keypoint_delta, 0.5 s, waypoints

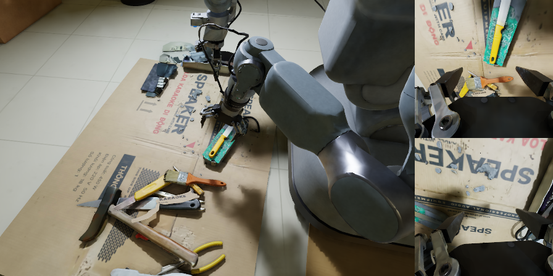R 34 607 809, 1 100 0, 0 0 100, 101. L 29 598 477, -27 96 5, 90 27 -34, 101. Camera 729, 0 79 61, 100 0 0

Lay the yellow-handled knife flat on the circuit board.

done
